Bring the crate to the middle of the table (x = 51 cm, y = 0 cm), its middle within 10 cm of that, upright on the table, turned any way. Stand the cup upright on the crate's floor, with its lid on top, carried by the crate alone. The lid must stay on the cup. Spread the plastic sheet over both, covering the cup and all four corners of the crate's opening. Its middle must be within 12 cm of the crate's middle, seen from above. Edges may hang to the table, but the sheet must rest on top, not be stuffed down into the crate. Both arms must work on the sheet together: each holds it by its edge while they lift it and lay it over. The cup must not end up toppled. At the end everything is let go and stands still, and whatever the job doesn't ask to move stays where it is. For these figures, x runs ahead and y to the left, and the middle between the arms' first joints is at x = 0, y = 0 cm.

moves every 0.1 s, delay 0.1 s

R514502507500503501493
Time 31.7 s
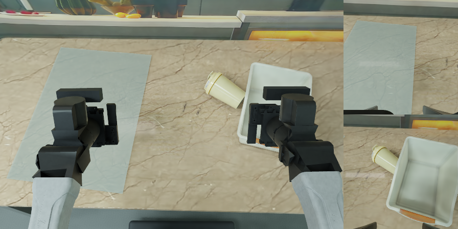C562 R560672329502570572600499499074 L449672332502567575600498499074

R528504513500505501493
R549507525499509502489
R561512534498510503491
R566516538498510504487
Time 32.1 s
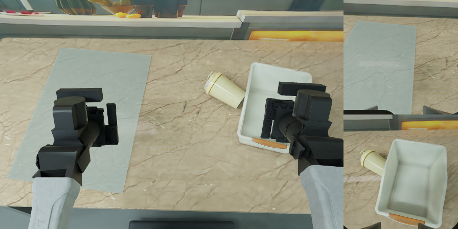C562 R574672335509570571599501487055 L449672332502567575600498499074

R565516538498509505492
R558517538499507505489
R553517539500506504495
R539522535500504504494
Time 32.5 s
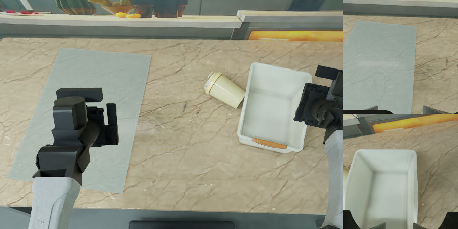C562 R594676344515571568597504474040 L449672332502567575600498499074

R528526531499502503500
R515525524
R507522519
R503515512
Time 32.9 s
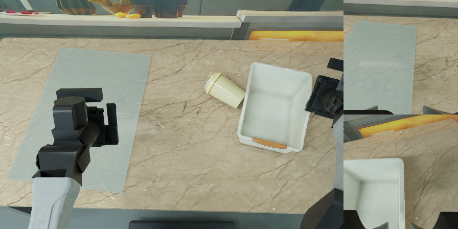C562 R603683353516572568595506471036 L449672332502567575600498499074

R502509508
R501507505
R501507504
R500509503
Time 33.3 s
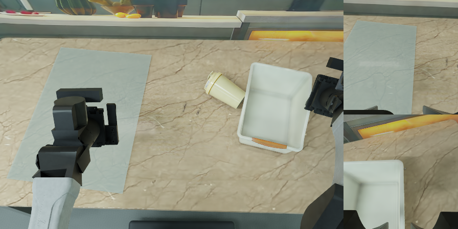C562 R603683355516571568596506471036 L449672332502567575600498499074

R500509503
R500509502
R500507501
R500503500
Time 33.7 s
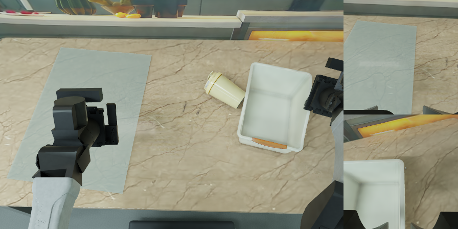C562 R603685355515572568596507471036 L449672332502567575600498499074

hold
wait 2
R504509509499500501500
R508519518497500501500
R509528524496500502500
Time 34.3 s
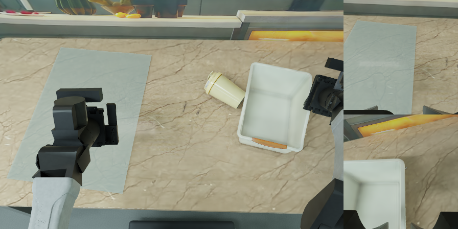C562 R604687358514572567596507472036 L449672332502567575600498499074

R507532524495500502500
R504526518496499502500
R502518516
R499507510
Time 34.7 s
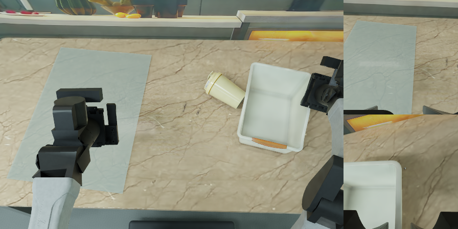C562 R607697364513576564595508471036 L449672332502567575600498499074

R498501506
R497498503500500500464
R497498503500500500464
R497499502500500500478
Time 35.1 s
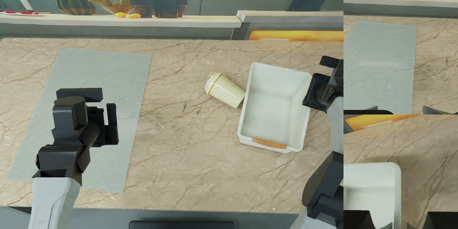C562 R608698366512576564596508472015 L449672332502567575600498499074

R498501500499500500492
R498501500499500500492
R498501500499500500492
hold
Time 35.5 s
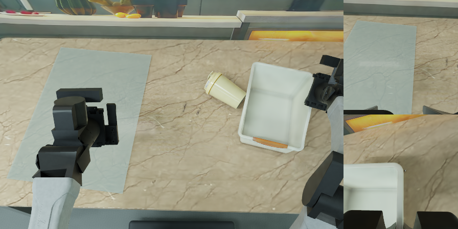C562 R608698366512576564596508472008 L449672332502567575600498499074

R499501499
R499501499
R499501499
R499501499
R499501498
R499501498
R499501498
R499502498
R499501498
R499502498
R499502498
R499501498
R499501498
R499501498
R500501499
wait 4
R502486496
R504472492
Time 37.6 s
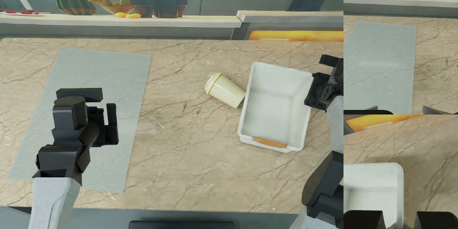C562 R607698366512576564596508472008 L449672332502567575600498499074

R506453489
R509437491
R511425493506500499492
R514423492506500499492
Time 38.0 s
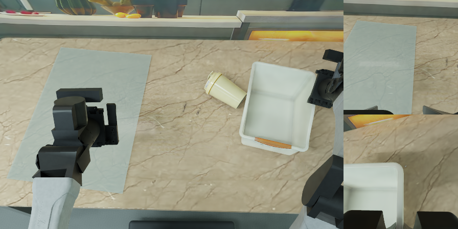C562 R607685363512579560596507472008 L449672332502567575600498499074

R500432489505499500492
R484443488502497501492
R455468491500495503492
R434484497500493503492
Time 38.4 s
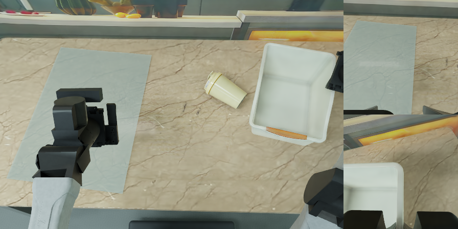C562 R607665360514576563596505472008 L449672332502567575600498499074

R420493502501492503492
R417486503504493503492
R424472506509496502492
R431465507513499501492
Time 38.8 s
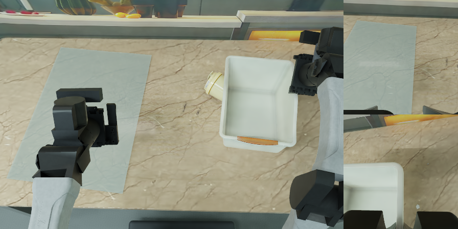C562 R581672360504583555599506484008 L449672332502567575600498499074

R432465508513499501492
R431469509513499502492
R430472511512499503492
R430472512512499504492
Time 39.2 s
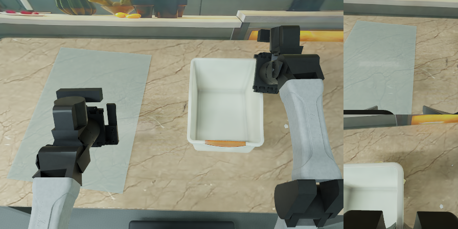C562 R553670360501583556600504493008 L449672332502567575600498499074

R430472515512499504492
R429476517511499505492
R441496519509500505492
R453514519506501505492
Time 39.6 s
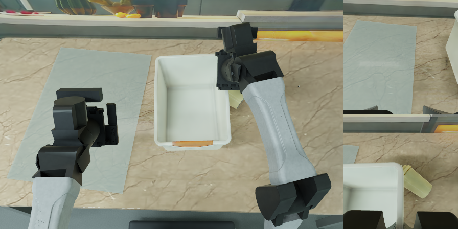C562 R529667362496579561600504501008 L449672332502567575600498499074

R475528520506503505492
R490534527507505505492
R498533530510505505492
R497521533513504506492
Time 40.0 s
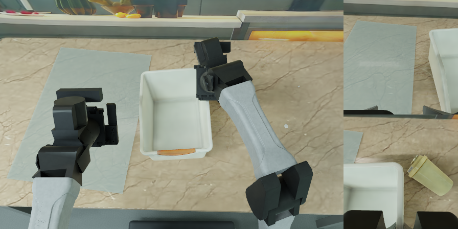C562 R524685361499585553600501501008 L449672332502567575600498499074

R495510534516503508492
R495502533517503509492
R496500530516503508492
R498501524514502506492
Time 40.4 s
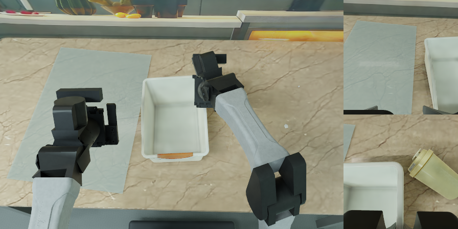C562 R522696365496582557600504500008 L449672332502567575600498499074

R501502518511502505492
R504503513509502503492
R504499511507502502492
R505496510506501501492
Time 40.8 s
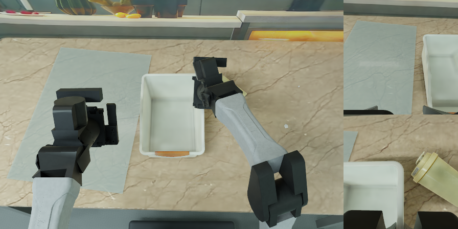C562 R521698367494579561600508499008 L449672332502567575600498499074

R505496510505501501522
R505496510505501500522
R504496510505501500520
R505495510505501501500
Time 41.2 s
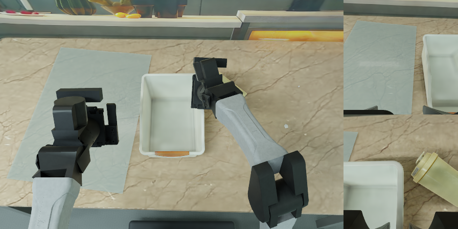C562 R522699367494579561600508499030 L449672332502567575600498499074

R504495509505501501500
R504496507504501500500
R502495504
R500494502
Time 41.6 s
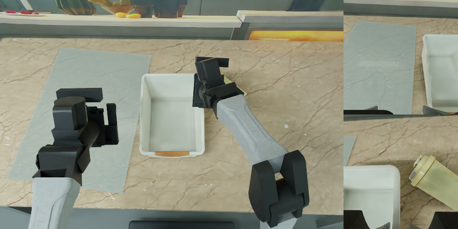C562 R523699369495577564600508498030 L449672332502567575600498499074

R499495500
R499496499
R499497499
R499497499
R499497499
R499497499
R499497499
R500497499
R500498499
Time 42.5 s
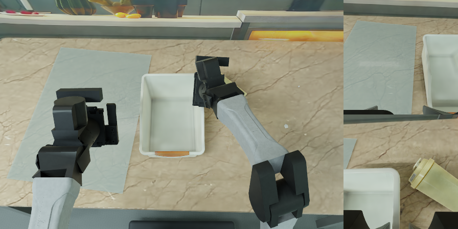C562 R523698370495576565600508498030 L449672332502567575600498499074

hold
hold
hold
hold
R501488492499500500540
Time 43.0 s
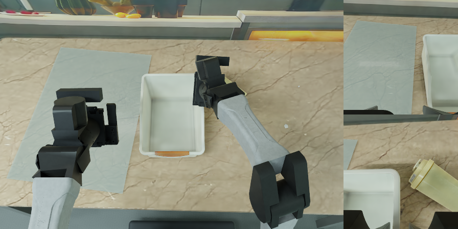C562 R523698370495576565600508498030 L449672332502567575600498499074

R502476485499500500540
R511464480498495497530
R519456479498490495509
R532473490496480490500
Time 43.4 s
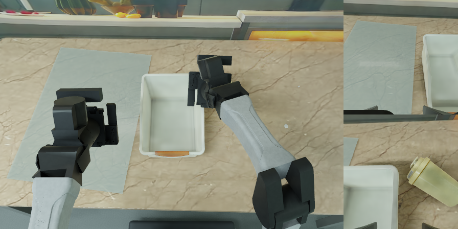C562 R525692365495577564600506500073 L449672332502567575600498499074

R544494500493472487500
R554516507491466484500
R555530509490462484500
R550539511491458485500
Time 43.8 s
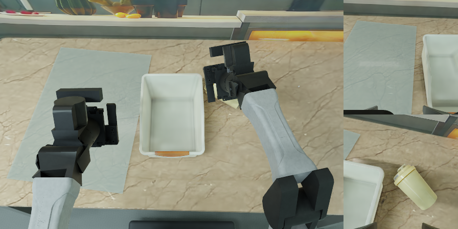C562 R543684367490579561597493525073 L449672332502567575600498499074

R546540511492455487500
R540540515496455490500
R535538519500457492500
R518541521501466496500
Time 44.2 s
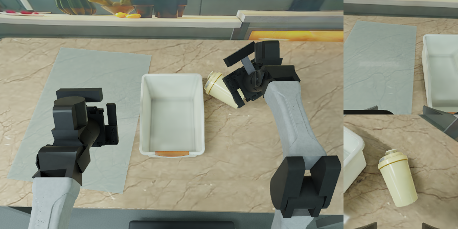C562 R560693370479584551579484559073 L449672332502567575600498499074

R503544523501474498500
R492540521500482500500
R486532520501488501500
R488520517502493502500
